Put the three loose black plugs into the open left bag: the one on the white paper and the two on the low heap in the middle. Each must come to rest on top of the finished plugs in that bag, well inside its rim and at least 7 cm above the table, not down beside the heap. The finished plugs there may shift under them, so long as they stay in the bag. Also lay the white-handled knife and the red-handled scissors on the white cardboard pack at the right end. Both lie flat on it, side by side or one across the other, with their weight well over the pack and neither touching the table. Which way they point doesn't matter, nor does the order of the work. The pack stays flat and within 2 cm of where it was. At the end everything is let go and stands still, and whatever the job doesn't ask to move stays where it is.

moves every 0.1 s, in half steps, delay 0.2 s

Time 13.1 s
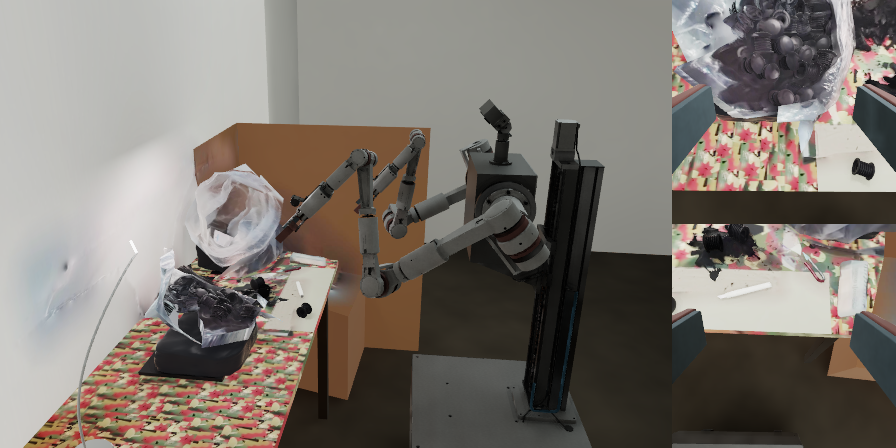C520 R516667742435576507511500599079e556688756 L460651637432573509512500599078e527677612 E500546

B519495500
B519495500
B519496500
B519496500
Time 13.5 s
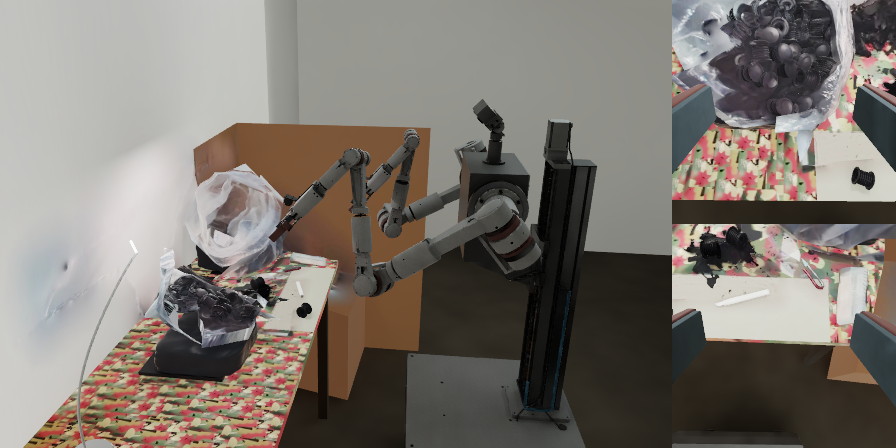C520 R512667743435576507511500599079e551688758 L455651638432573509512500599078e522677614 E500546

B518496500
B518496500
B518496500
B518496500
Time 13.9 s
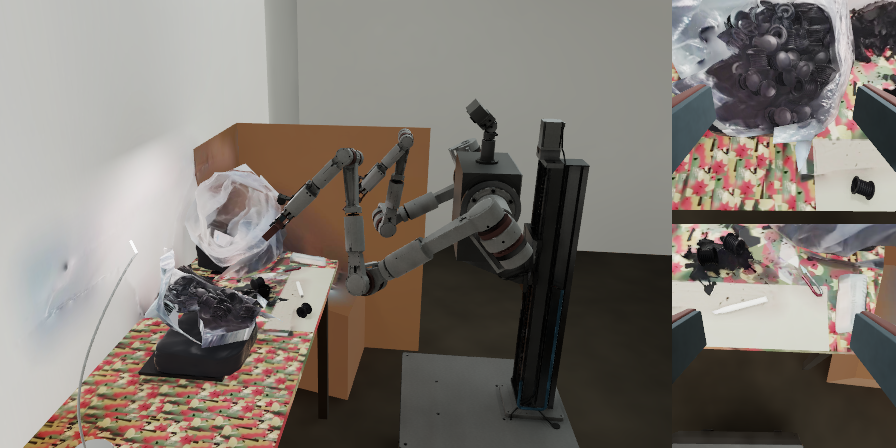C520 R507667745435576507511500599079e546688759 L450651640432573509512500599078e518677615 E500546

B519496500
B519496500
B519496500
B519496500
